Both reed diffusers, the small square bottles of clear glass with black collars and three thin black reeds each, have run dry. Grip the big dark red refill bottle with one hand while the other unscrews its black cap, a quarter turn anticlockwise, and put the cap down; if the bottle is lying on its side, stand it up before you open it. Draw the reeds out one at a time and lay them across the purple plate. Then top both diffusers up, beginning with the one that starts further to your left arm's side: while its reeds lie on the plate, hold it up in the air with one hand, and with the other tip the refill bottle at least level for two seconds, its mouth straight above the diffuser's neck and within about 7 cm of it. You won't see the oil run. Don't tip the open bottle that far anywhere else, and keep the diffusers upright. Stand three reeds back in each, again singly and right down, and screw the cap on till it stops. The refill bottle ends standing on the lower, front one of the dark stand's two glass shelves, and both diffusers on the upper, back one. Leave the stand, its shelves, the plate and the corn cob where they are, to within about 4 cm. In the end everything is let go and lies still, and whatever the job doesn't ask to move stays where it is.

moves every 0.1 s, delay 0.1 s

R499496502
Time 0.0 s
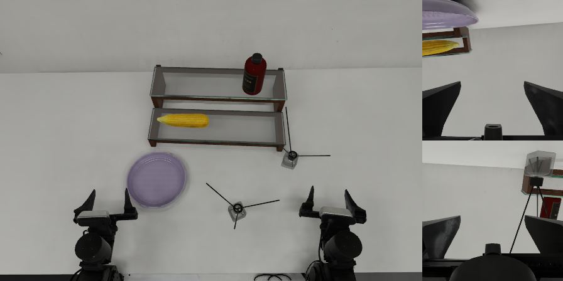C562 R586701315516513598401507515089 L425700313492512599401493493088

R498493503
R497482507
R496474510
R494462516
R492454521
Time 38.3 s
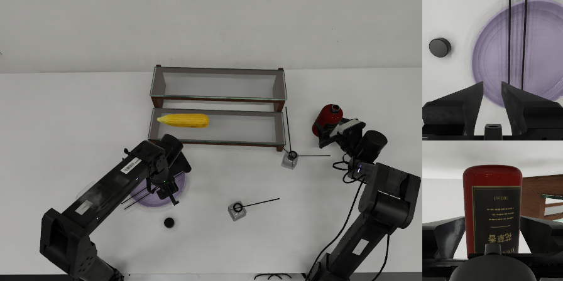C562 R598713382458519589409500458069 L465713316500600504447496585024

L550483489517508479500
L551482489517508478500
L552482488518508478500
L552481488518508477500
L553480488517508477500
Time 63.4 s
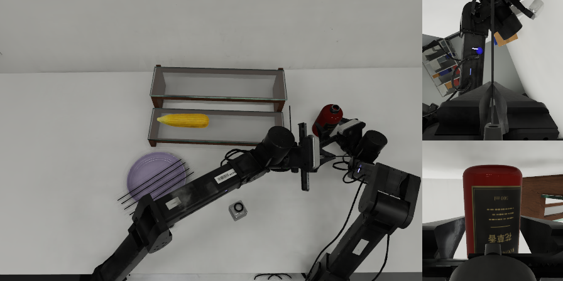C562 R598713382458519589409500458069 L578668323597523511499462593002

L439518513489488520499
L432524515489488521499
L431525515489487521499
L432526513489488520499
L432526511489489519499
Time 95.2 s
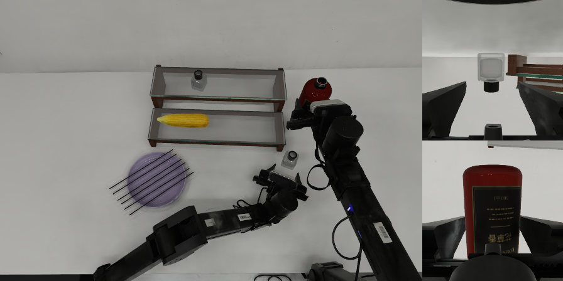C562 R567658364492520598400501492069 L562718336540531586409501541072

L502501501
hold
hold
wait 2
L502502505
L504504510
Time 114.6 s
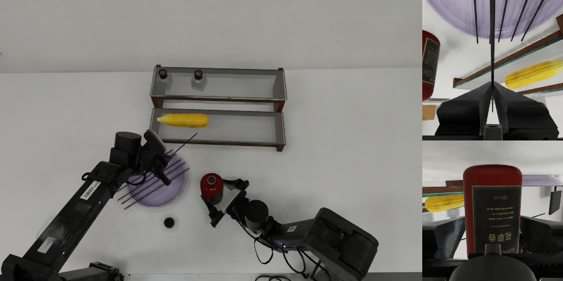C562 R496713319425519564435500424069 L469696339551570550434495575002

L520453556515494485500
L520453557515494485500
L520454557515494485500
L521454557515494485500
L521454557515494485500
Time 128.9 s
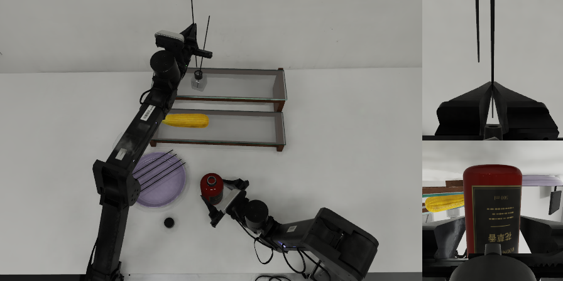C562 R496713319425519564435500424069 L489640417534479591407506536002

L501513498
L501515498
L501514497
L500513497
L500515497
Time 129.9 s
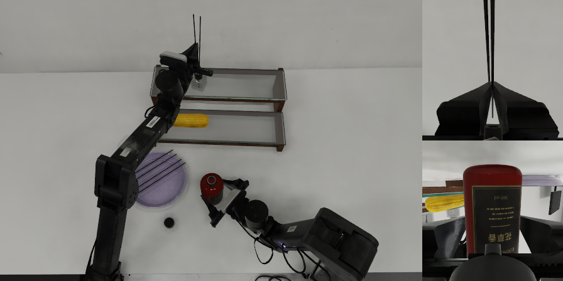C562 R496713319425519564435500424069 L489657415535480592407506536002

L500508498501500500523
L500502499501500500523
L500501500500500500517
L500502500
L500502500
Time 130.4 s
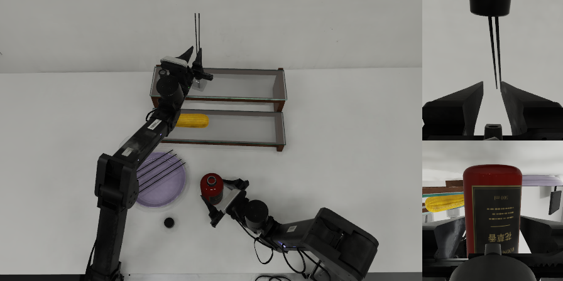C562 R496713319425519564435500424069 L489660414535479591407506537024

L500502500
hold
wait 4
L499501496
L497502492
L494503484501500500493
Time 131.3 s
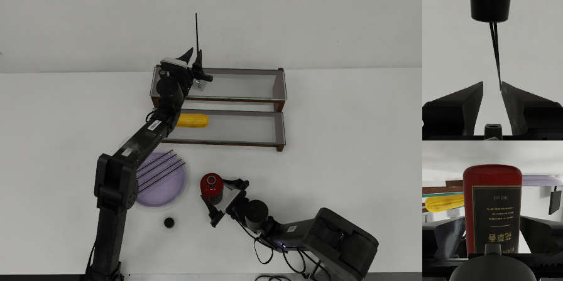C562 R496713319425519564435500424069 L489661413535480592407506536024

L491503478501500500493
L487508468495503505500
L485513461490505510500
L485520459485507514500
L484528461482508517500
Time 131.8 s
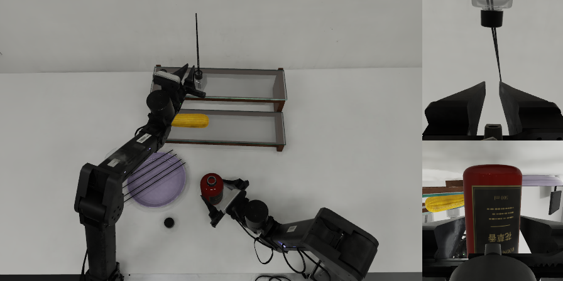C562 R496713319425519564435500424069 L484665399539491592408504539018

L485535461480509519500
L485537460480510519500
L485537459480510519500
L485538457479510519500
L484538456479510518500
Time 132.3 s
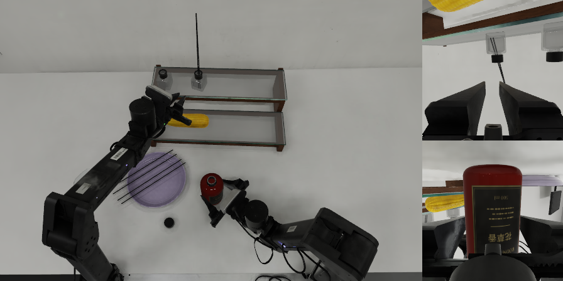C562 R496713319425519564435500424069 L477680380547531583414494551018

L483538455479510518500
L482538454479510518500
L482538453479511518500
L481538452479511517500
L481537451479511517500
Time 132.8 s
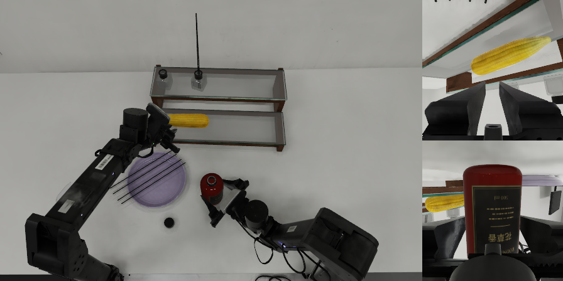C562 R496713319425519564435500424069 L469696359544568559424492565018

L480536450480511517500
L479535450480511517500
L479532454482510514500
L481529457485508512500
L485521468490506507500
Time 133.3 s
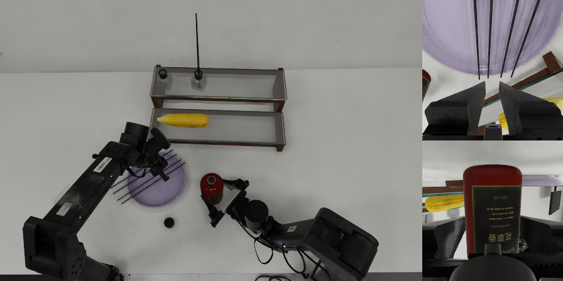C562 R496713319425519564435500424069 L460713337531591528437497577018

L490513477495504504500
L496505489
L499501496
hold
hold
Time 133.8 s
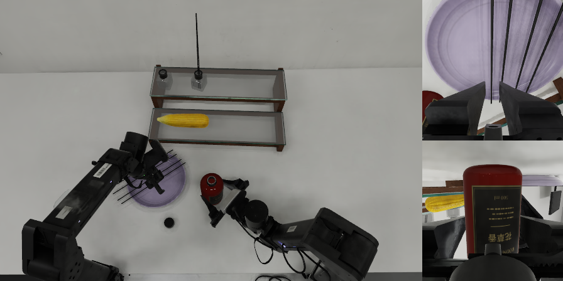C562 R496713319425519564435500424069 L457718329526594521440499580018

hold
hold
hold
hold
L501505499
L500510499
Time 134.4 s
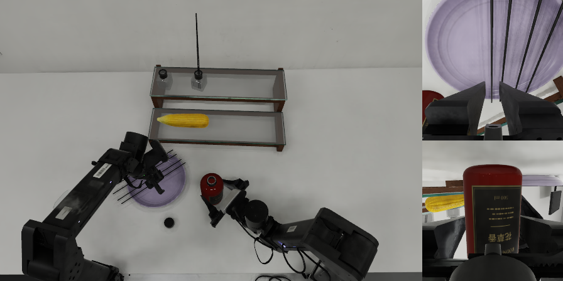C562 R496713319425519564435500424069 L457718329527594521440499580018

L500515501
L501517502
L501516502
L501513502
L501507502500500500483
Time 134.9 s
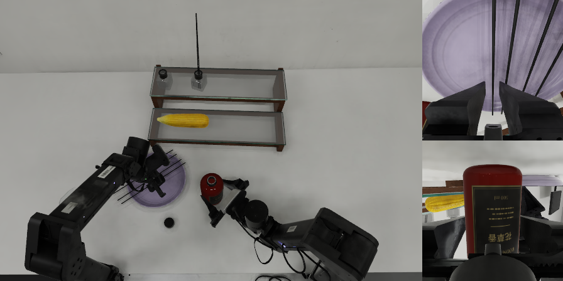C562 R496713319425519564435500424069 L457725329527594520440500580018

L501503501500500500483
L501500501500500500494
L501500501
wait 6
L500491500
L499482500
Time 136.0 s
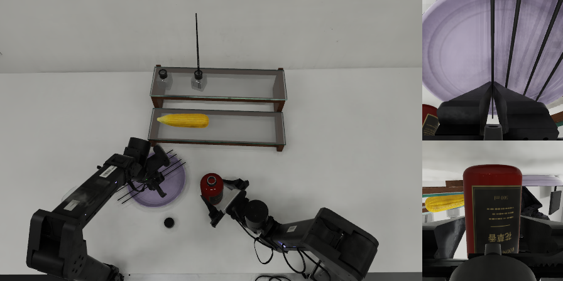C562 R496713319425519564435500424069 L457726329527594520440500580002

L501470502502499498500
L502463504503499496500
L509456516508497492500
L514452527511496489500
L520450538514495486500
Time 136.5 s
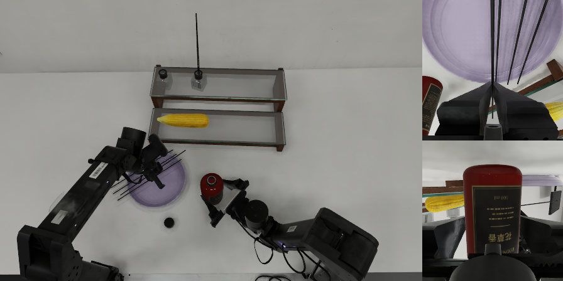C562 R496713319425519564435500424069 L459709335532590529439496579002

L523449545516494484500
L523451548516494484500
L523450549517494484500
L524450550517494483500
L525449550517495483500
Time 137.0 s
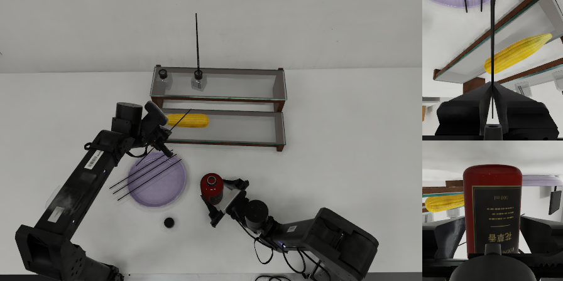C562 R496713319425519564435500424069 L469686356547570554432491572002

L525449551517495483500
L525449551518495483500
L524449551518494483500
L523449551518494482500
L522449551519494481500
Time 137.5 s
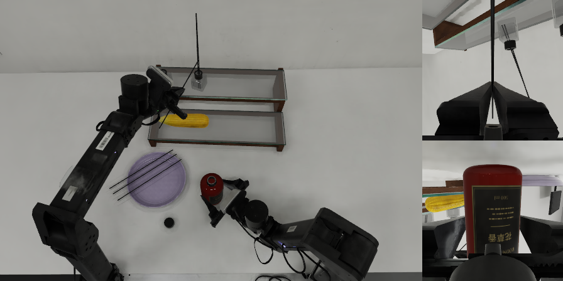C562 R496713319425519564435500424069 L481664380557538573424489565002

L521450552520493481500
L520452550519493481500
L519454547519493481500
L515462541517494483500
L512470535515495485500
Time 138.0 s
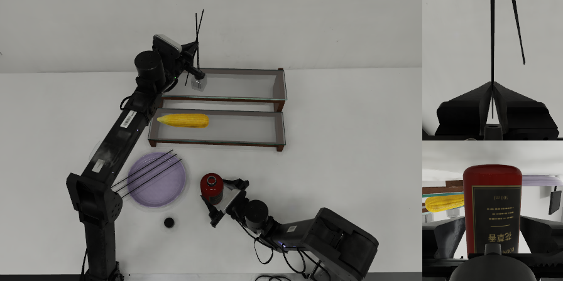C562 R496713319425519564435500424069 L492642404556498583417492556002

L507487526511496488500
L503499518508496490500
L500508511504497494500
L499511505502497497500
L498507503
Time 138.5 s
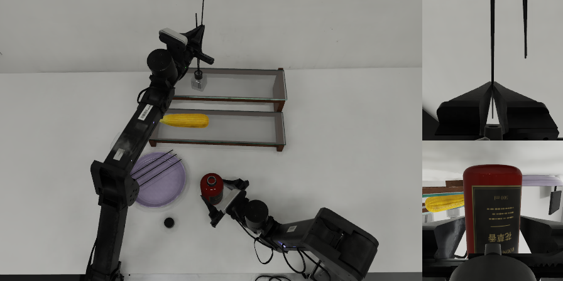C562 R496713319425519564435500424069 L495639413551478583415496552002

L498504502
L497499502
L497501502
L497501502
L497501502
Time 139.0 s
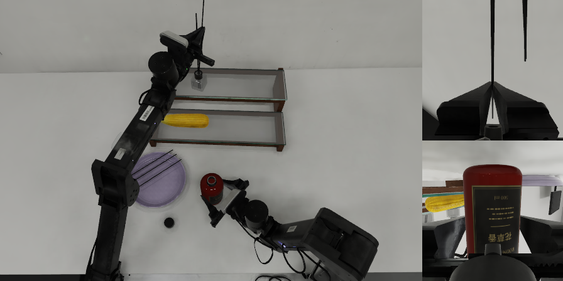C562 R496713319425519564435500424069 L495640413551477583414496551002

L498501502
L498501501
hold
hold
hold
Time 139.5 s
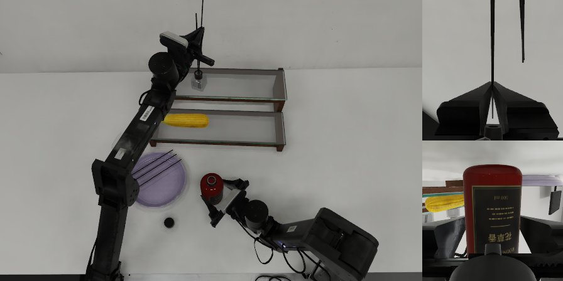C562 R496713319425519564435500424069 L495640413550477584414496550002

hold
L499504500
L499509499
L500513499
L499513499500500500500
L499512498
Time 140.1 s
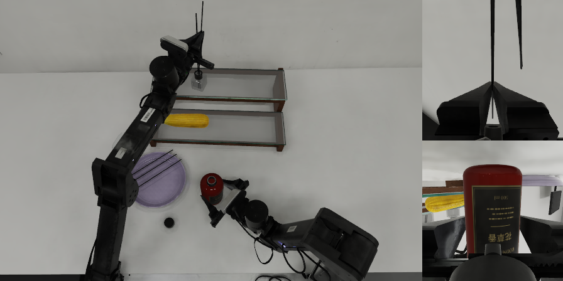C562 R496713319425519564435500424069 L495645413550478584414496550002

L498511498
L498514498
L498517498
L498520498
L498520498
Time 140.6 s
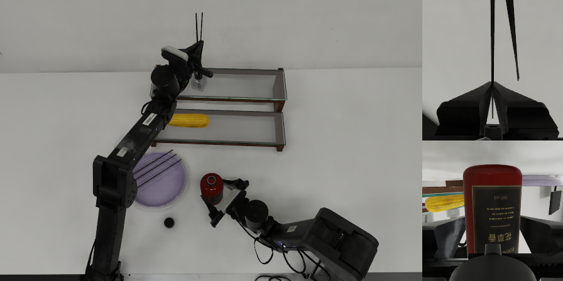C562 R496713319425519564435500424069 L494653413549478584413497550002

L498518498
L499515498
L500510499500501500524
L501505500500501500524
L501503500500501500516
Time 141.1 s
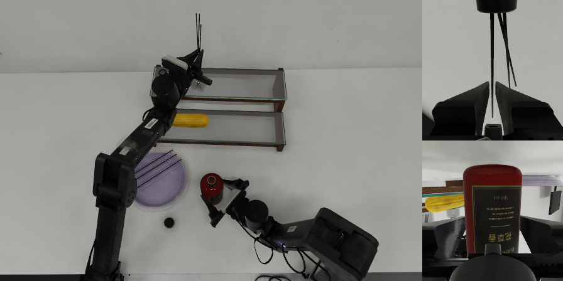C562 R496713319425519564435500424069 L493659412549477584413497550015

L502503500
L502504500
L502504500
L501503500
L501502500
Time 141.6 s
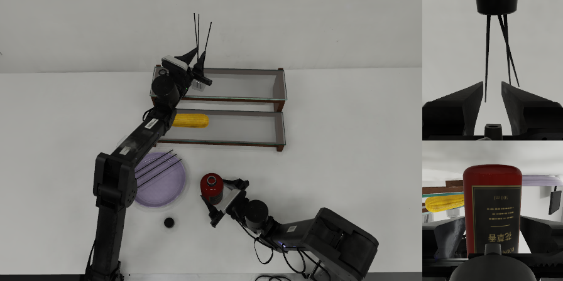C562 R496713319425519564435500424069 L493659412549477584414497550024

hold
hold
hold
L498501496
L495502493
L491501485500500500494
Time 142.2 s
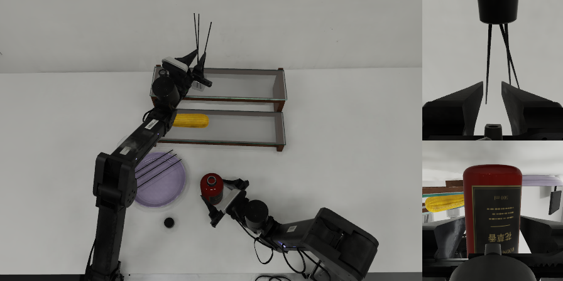C562 R496713319425519564435500424069 L493662411550478584414497551024

L486498479501500500494
L481503470496501504500
L478511464491503509500
L477518462487504514500
L479525462484505517500
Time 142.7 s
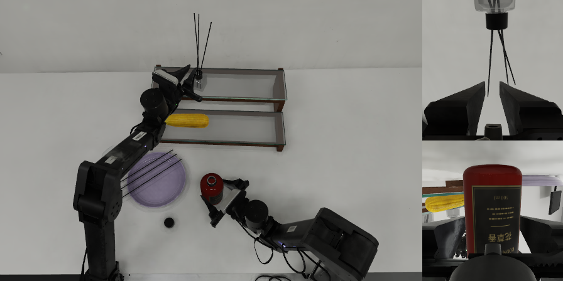C562 R496713319425519564435500424069 L485666398553490584415496553019

L480532461481505519500
L480534459480505520500
L479535458480506520500
L479536457480506520500
L478537457480506519500
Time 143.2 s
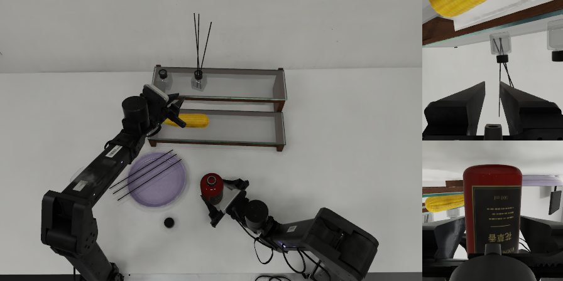C562 R496713319425519564435500424069 L476680379556531577421491561018

L478536456481506519500
L477536454481507519500
L476536453480507519500
L475536453480507519500
L474535452480507519500
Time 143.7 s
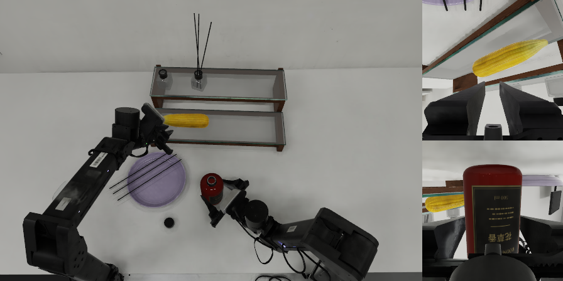C562 R496713319425519564435500424069 L466697359548568556429492570018

L474534451481507519500
L473533451481507518500
L474530455483506515500
L476526459486506512500
L483517470492504508500
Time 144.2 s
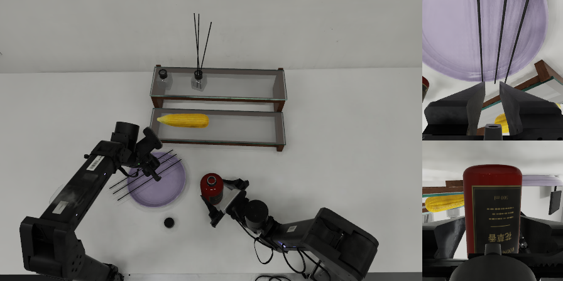C562 R496713319425519564435500424069 L454713337532591527437499578018

L488511479496503505500
L494503491
L497499496
L499497499
L500497499
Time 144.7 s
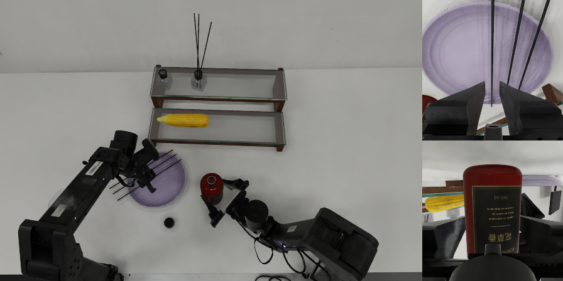C562 R496713319425519564435500424069 L450718330527594520440500580018

L500497499
L500497499
L500498499
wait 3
L500505500
L500510500
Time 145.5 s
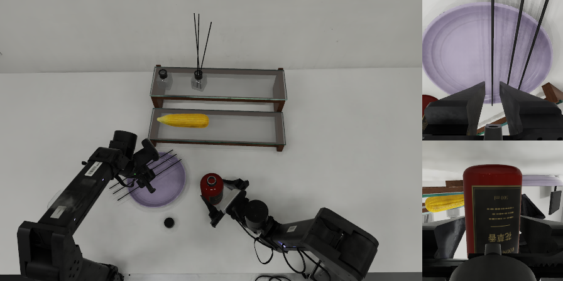C562 R496713319425519564435500424069 L450718330527594520440500580018

L500516501
L500518502
L501517502
L501513503
L501507503501500499482
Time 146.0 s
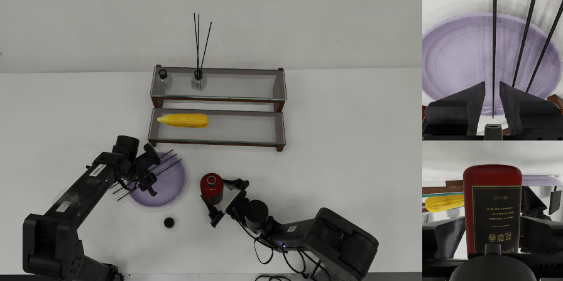C562 R496713319425519564435500424069 L450725329527594520440500580018

L501503502501500500482
L501501501501500500494
hold
hold
hold
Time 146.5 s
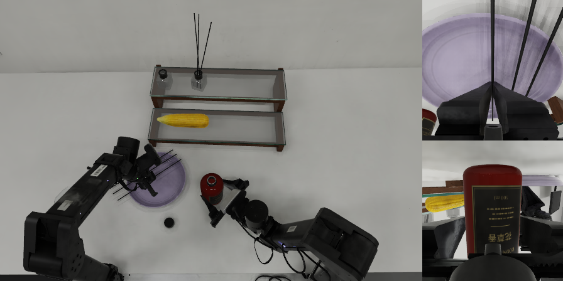C562 R496713319425519564435500424069 L450726330527594520440499580002

hold
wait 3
L500491500
L500482500
L501468504502499498499
L501460507504498496499
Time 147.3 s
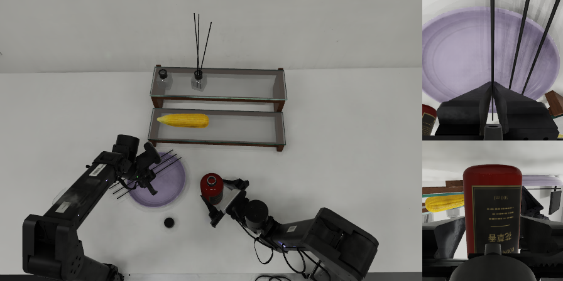C562 R496713319425519564435500424069 L451722331527594522440498580002

L504453521509495491499
L507450534512492488499
L509448546515491486499
L510447553517491485499
L509448555518490485499
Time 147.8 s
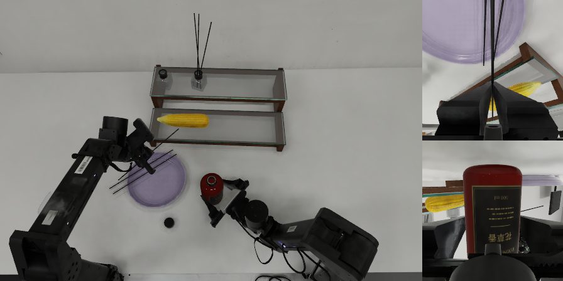C562 R496713319425519564435500424069 L453700346537583542433493574002

L509448556518490485499
L509447557518491484499
L508447558519491484499
L508447558519491484499
L507447559519491484499
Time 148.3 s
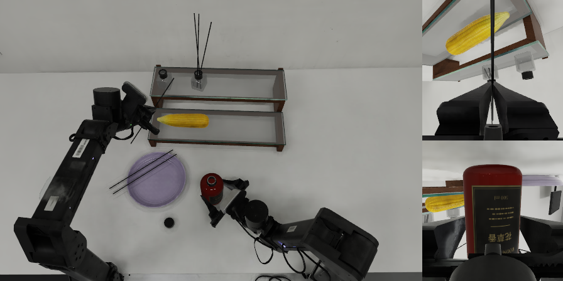C562 R496713319425519564435500424069 L457677372545558568422489561002

L507447559520491483499
L507447558520491483499
L507447558521490483499
L506447558521490482499
L504452555521490482499
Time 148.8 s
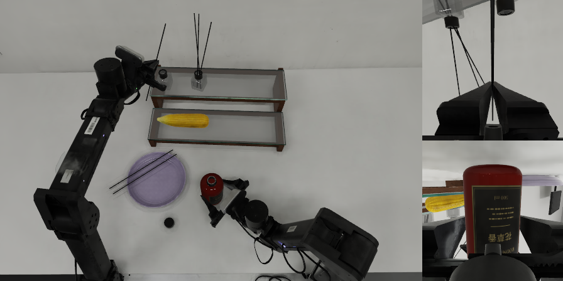C562 R496713319425519564435500424069 L461655400545521587412492548002

L503456552520490482499
L501471539516491485499
L500486527513493488499
L497501514507496493499
L496509506503497496499
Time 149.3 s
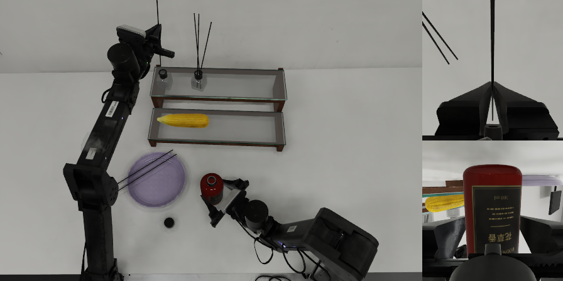C562 R496713319425519564435500424069 L463642419536489593407499536002

L496506502501498498499
L496500501
L497495500
L497497500
L497497501
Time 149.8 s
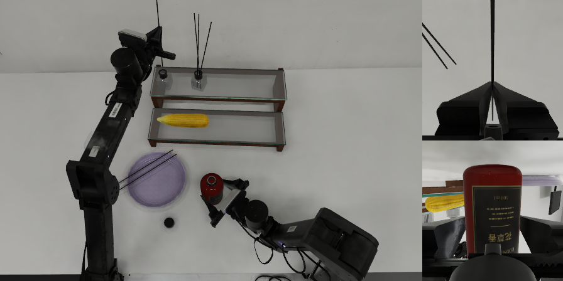C562 R496713319425519564435500424069 L463645420535487593407501536002

L497498501
L498498501
hold
hold
hold
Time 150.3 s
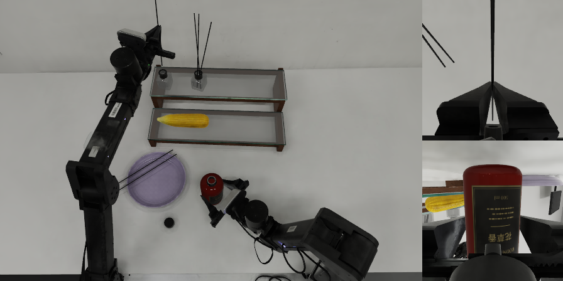C562 R496713319425519564435500424069 L463644420534486593406501535002

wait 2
L500506499
L500511498
L501514497
L500511496
L500509495
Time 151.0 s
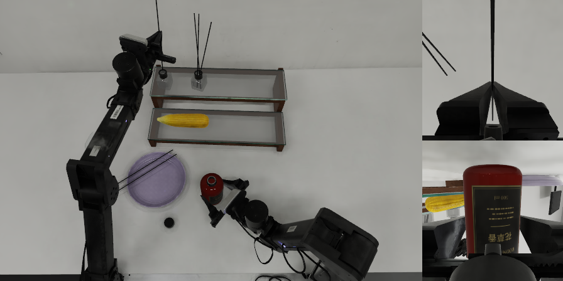C562 R496713319425519564435500424069 L462650420534488593406501534002

L500509495
L499512495
L499514495
L499517495
L498518494
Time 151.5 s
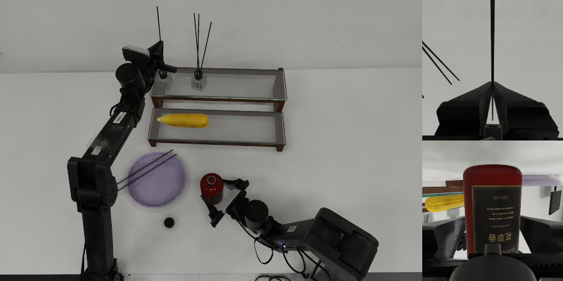C562 R496713319425519564435500424069 L462658418534488593406501534002

L498515494
L498512495
L498504497502500500523
L499499498501500500523
L499499499500500501516
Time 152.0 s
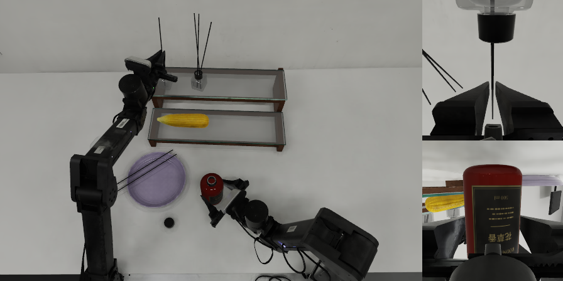C562 R496713319425519564435500424069 L462665416534487593406501534015

L499498499
L499498499
L499498499
hold
hold
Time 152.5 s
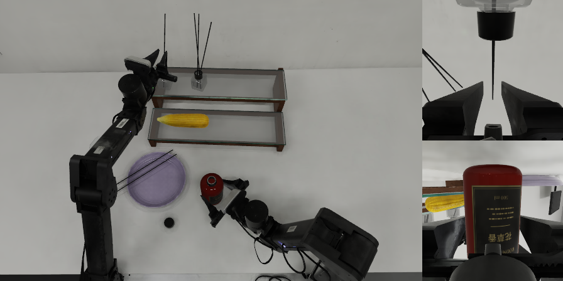C562 R496713319425519564435500424069 L462664416534487593406501534024

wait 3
L498501495
L496502490
L492502480500501500494
L490502473499502501494
L490510465492504507500
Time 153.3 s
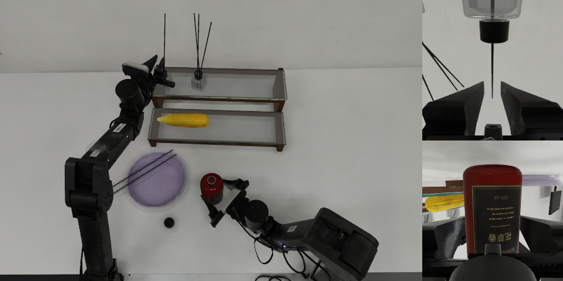C562 R496713319425519564435500424069 L459667411534490593406501534020

L491518459486506513500
L494527458481509516500
L495533459480509517500
L496539458478509518500
L496539457478510518500
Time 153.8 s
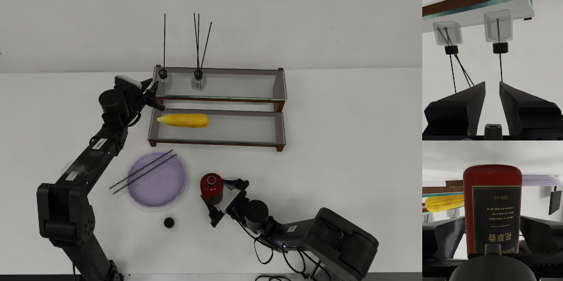C562 R496713319425519564435500424069 L456676392543520588411493545018

L496538456478510518500
L495539456478510517500
L496540455478511517500
L495539454479511517500
L494537453479511517500
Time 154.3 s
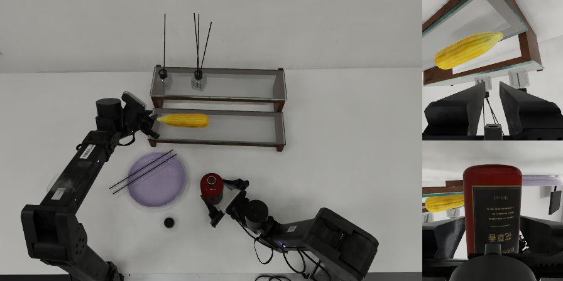C562 R496713319425519564435500424069 L454693371544560567421490561018

L493535453479511517500
L493535452479511517500
L493535452479511516500
L493533454482510514500
L493532456483509513500
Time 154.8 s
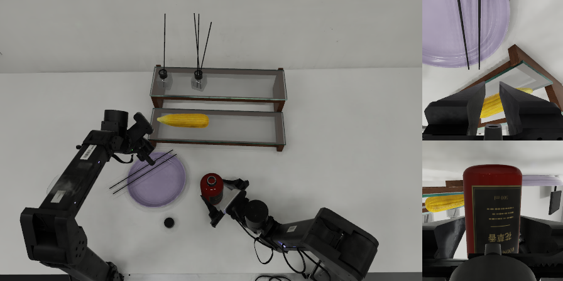C562 R496713319425519564435500424069 L450709349534587535434495575018

L495523467489506509500
L496515477494504505500
L498506489498502502500
L500501496
hold
